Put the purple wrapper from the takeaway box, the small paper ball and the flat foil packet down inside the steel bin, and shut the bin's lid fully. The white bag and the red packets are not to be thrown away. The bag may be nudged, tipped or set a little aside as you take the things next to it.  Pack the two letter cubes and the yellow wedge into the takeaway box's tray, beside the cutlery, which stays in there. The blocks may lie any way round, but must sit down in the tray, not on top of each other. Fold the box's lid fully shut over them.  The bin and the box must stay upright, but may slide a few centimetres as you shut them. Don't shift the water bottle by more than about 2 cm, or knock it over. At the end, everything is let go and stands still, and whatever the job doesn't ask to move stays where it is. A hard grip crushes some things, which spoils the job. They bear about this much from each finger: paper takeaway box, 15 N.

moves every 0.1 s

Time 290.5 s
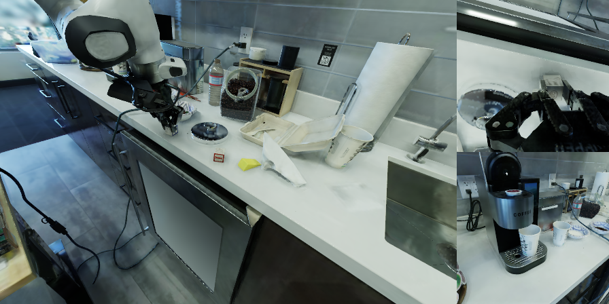C536 R461575387511597522410500544029e382443315

R505459494
R530457492499501500490
R552459493499502499490
R569467497500503499490
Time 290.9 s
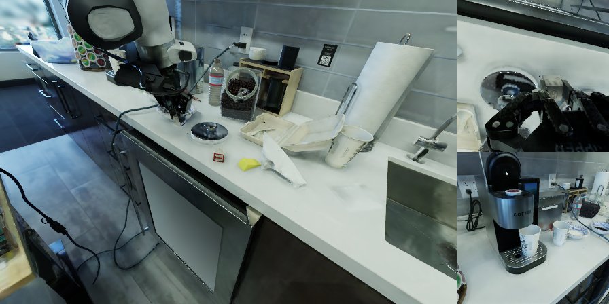C536 R468566386513596523411501546029e380442314

R579474502502503500490
R585482506503503501490
R589489509504503501490
R591494511504504501490
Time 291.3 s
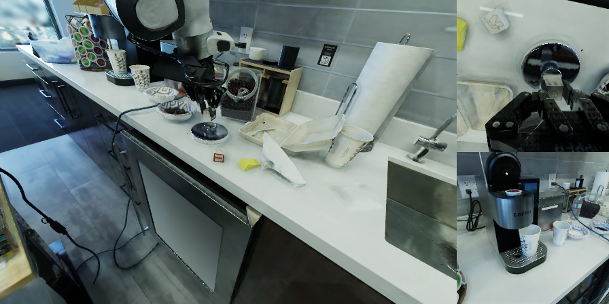C536 R495559386517595524414503550029e392451314

R593497512504504501490
R594499512505505501490
R595499512505505500490
R585499510505505500490
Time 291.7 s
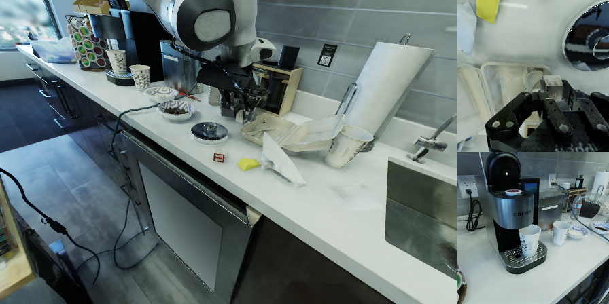C536 R521560388520594527417502556029e406467318

R574499509505504500490
R558497508504502500490
R546495506
R536493504
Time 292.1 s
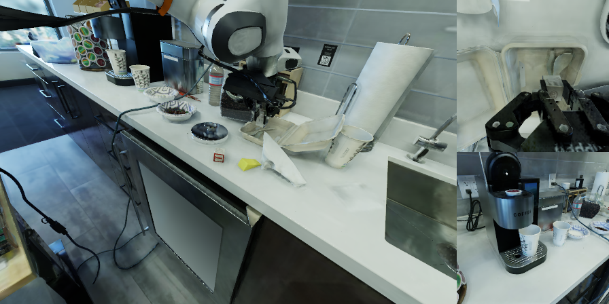C536 R537563391521593528419500559029e415483325

R531491502
R526495501
R523500500
R516510500
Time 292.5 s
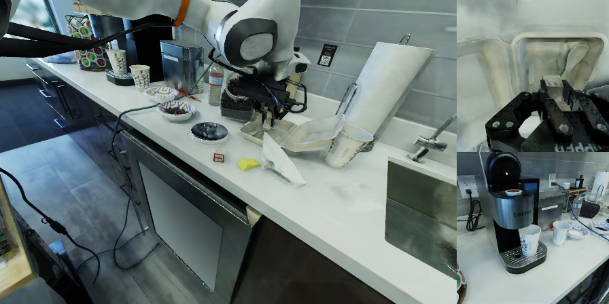C536 R543565391521594528419500559029e417492331

R511517499
R507518499
R506515498
R507507498
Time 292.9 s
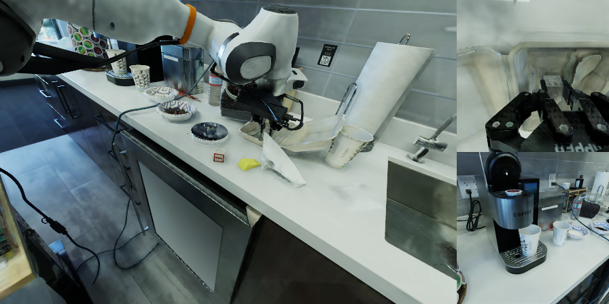C536 R544575392520594528419499559029e418500334

R508502499502498498490
R507498498
R505498498
R504498498501498499514
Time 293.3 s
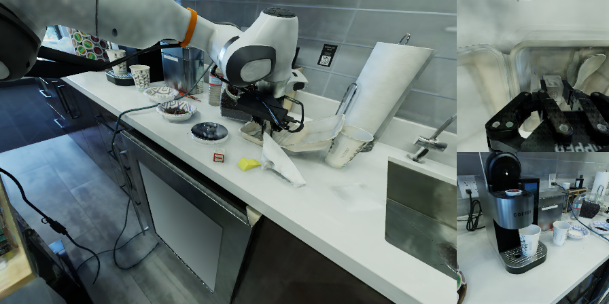C536 R545576392520594528419500559029e419502334

R503498497501498499512
R503498497501498499512
R504496498501498499507
R505491498
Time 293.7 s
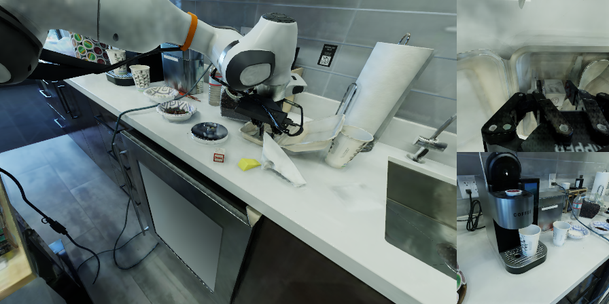C536 R545578391520594528419500558041e419503335

R504489500
R501491501
R499495503
R497497504
